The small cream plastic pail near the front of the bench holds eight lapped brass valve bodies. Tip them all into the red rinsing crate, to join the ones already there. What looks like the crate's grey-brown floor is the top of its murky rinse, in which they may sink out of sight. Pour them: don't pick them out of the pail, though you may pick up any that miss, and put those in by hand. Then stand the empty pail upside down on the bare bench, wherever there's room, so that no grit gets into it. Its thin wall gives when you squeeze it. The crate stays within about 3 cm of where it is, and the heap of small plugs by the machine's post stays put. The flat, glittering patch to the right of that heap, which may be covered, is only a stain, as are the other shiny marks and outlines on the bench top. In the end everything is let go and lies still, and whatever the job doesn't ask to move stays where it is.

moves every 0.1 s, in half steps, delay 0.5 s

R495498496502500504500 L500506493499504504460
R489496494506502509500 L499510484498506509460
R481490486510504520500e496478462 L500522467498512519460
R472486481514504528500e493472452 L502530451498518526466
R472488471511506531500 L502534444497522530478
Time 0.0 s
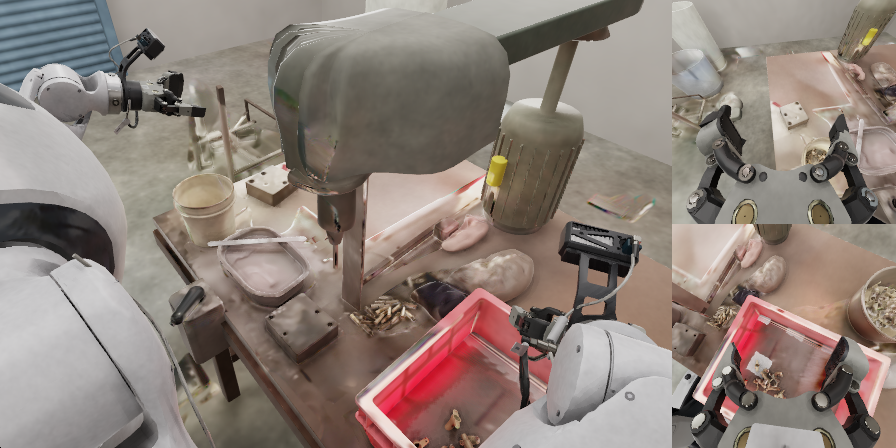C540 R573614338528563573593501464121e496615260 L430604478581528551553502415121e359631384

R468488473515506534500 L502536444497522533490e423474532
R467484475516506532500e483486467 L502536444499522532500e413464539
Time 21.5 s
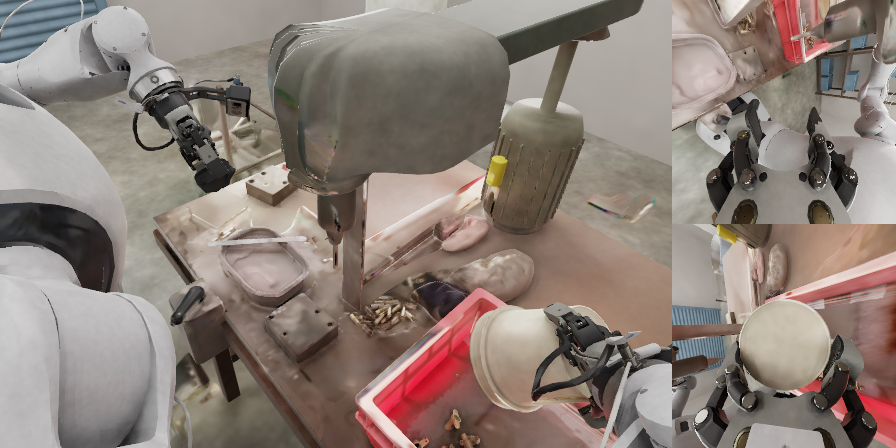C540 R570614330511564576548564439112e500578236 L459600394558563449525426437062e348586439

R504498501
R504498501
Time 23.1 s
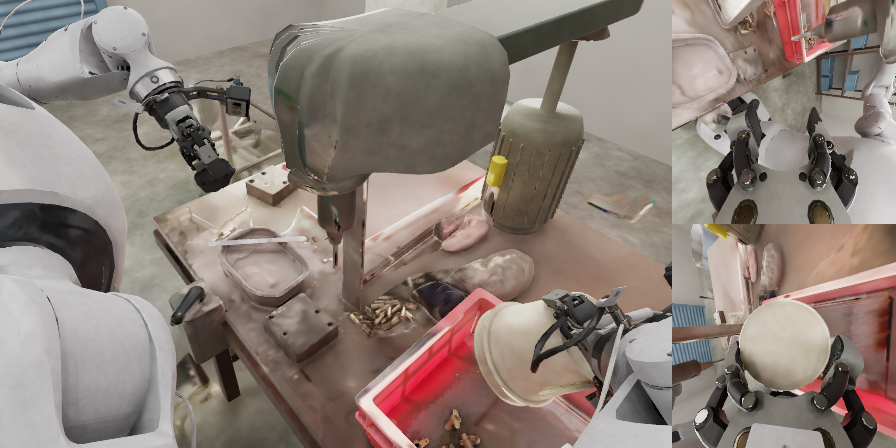C540 R572611333514570570551555434112e504574238 L459600394558563449525426437062e348585439

R545488554480506483490
R525494537487504490490
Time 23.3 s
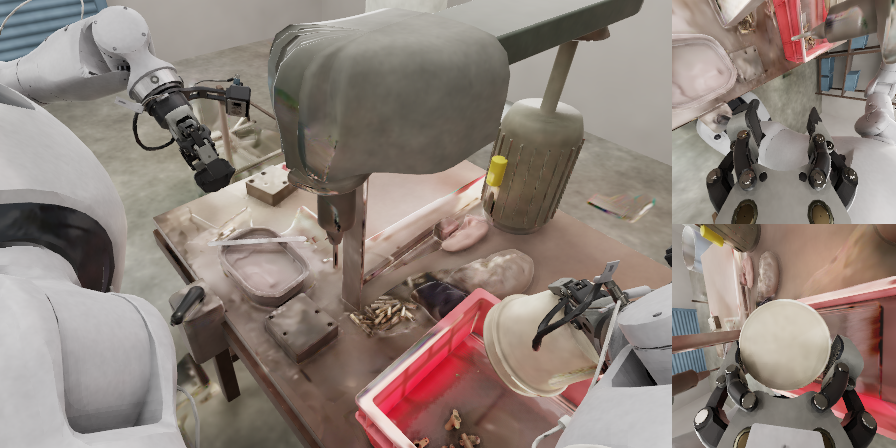C540 R576610336520573566552550430112e507571241 L459600394558563449525426437062e348585439

R525502537487504490490
R543510543484508485490
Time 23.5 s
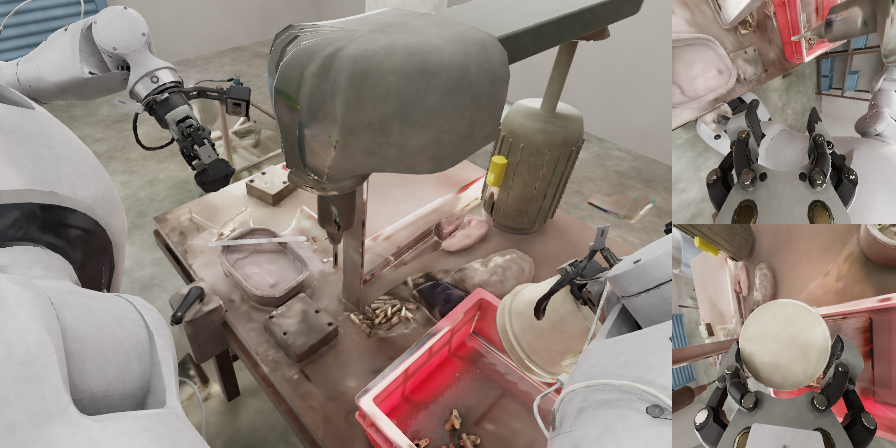C540 R581608341526575561552543426112e511565245 L459600394558563449525426437062e348585439

R546510552482506484490
R544520551481506486490
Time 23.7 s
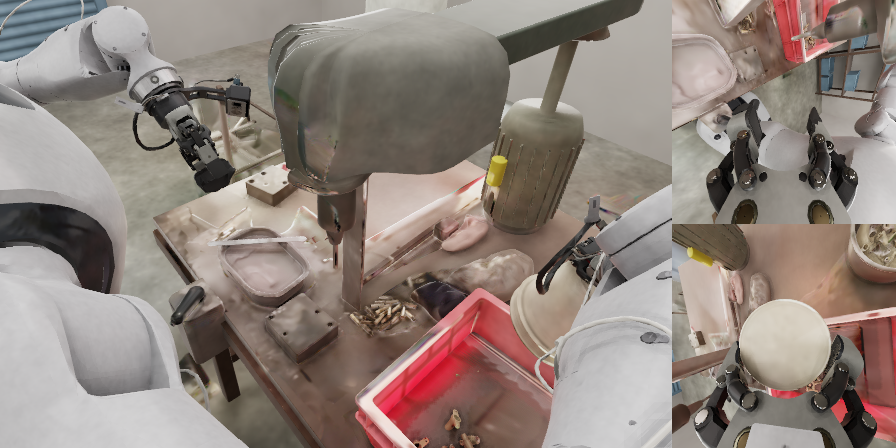C540 R586606346532577556552535422112e515560251 L459600394558563449525426437062e348585439

R545528549481506486490
R544534551481506486490
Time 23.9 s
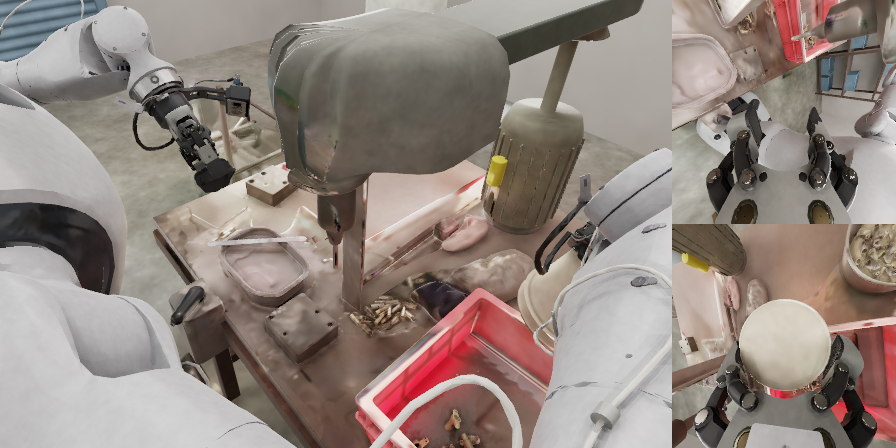C540 R589606350536578552552529420112e518556256 L459600394558563449525426437062e348585439

R537548541484506488490
R527562533489504492490
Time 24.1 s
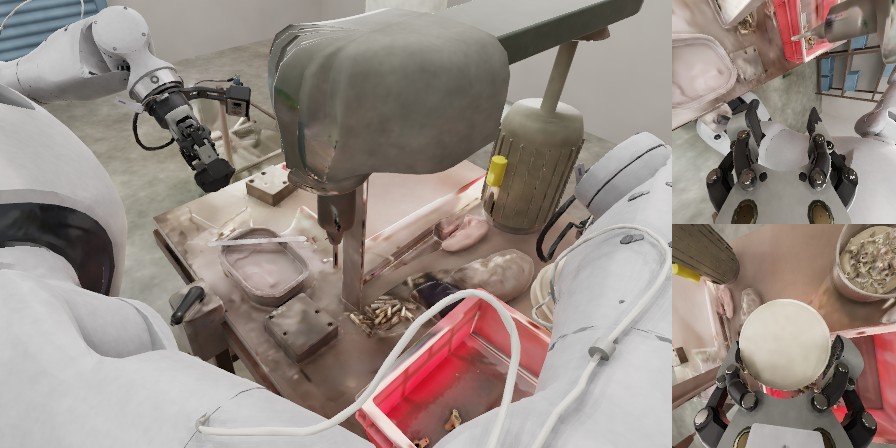C540 R593606355542578546551522417112e521553262 L459600394558563449525426437062e348585439

R520560523492504494490
R512562514494502498490
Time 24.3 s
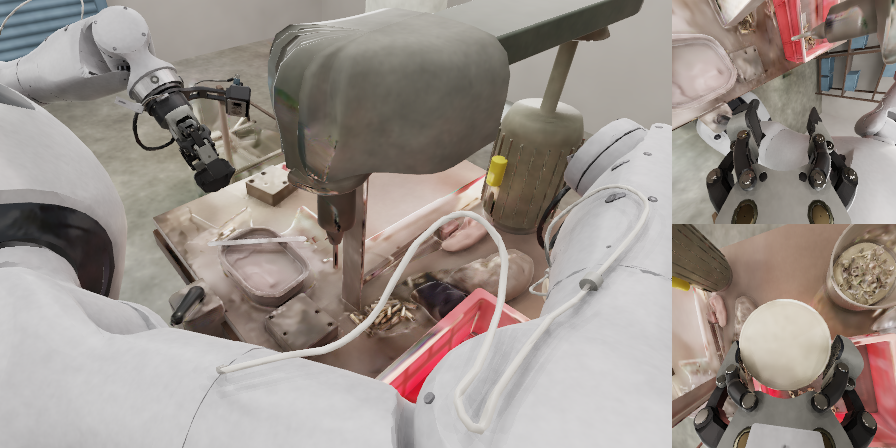C540 R599608360548578540550514414112e523550271 L459600394558563449525426437062e348585439

R507568510
R505578506
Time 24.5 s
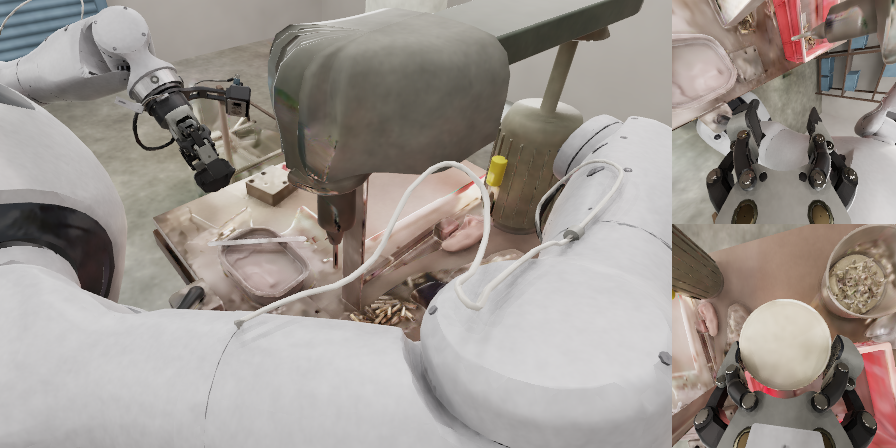C540 R603611364553577535548506413112e525549279 L459600394558563449525426437062e348585439

R502552504
R500548503
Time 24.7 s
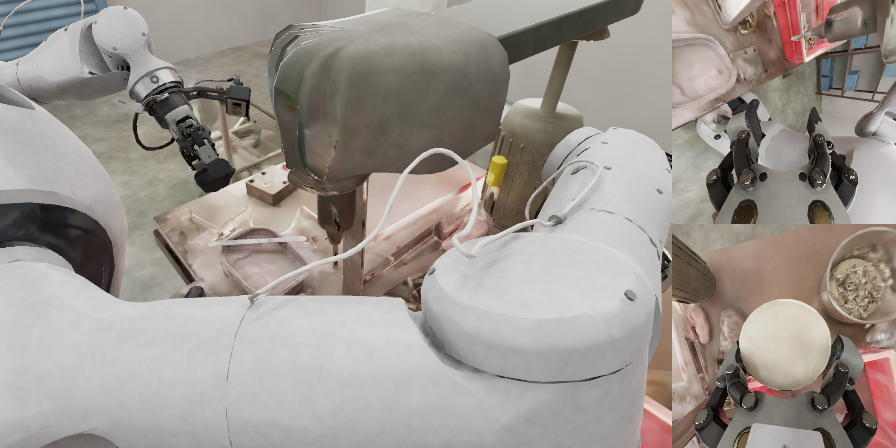C540 R606617367556577531547502412112e526551285 L459600394558563449525426437062e348585439

R505550506
R500558503
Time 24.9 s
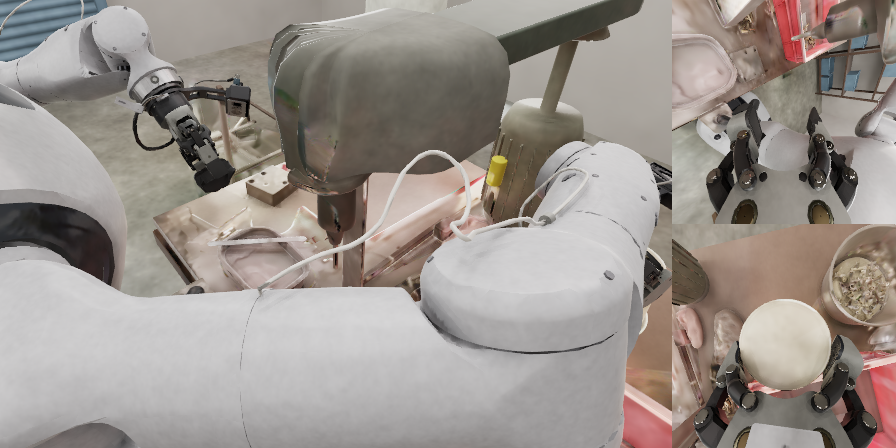C540 R607623369557577530546500411112e527553289 L459600394558563449525426437062e348585439

R500544503
R500534503
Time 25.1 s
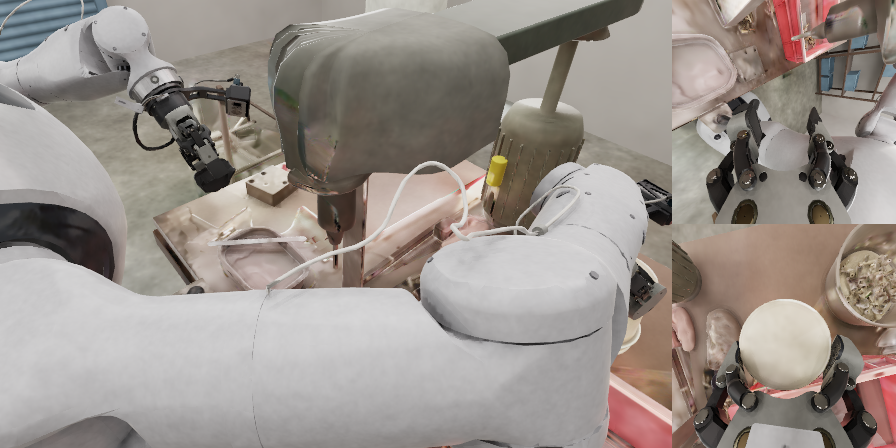C540 R608630369556577530546500411112e527556291 L459600394558563449525426437062e348585439

R502528501e498498519
R500524500e498494519
